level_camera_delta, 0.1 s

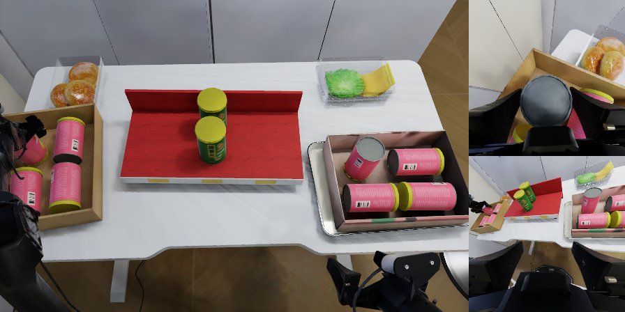R 209 618 133, -35 62 71, 93 31 19, 92. L -539 756 469, -37 78 50, 80 -1 61, 87. Camera 846, 0 88 48, 100 0 0

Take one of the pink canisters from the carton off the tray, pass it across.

R470477515495493513497 L500497499500500501490
